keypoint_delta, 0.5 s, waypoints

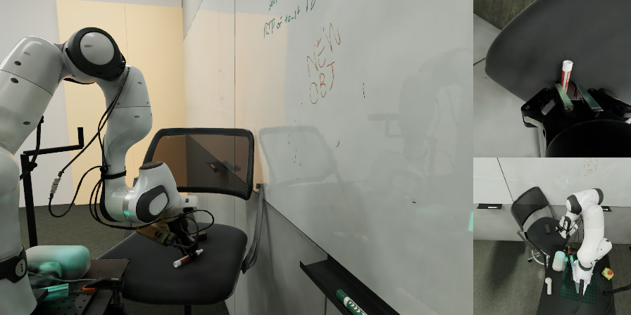R -157 486 952, 25 93 28, -75 0 66, 32. Camera 505, 0 17 99, 100 0 0

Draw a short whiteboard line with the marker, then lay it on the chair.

R504445500505500497499500503
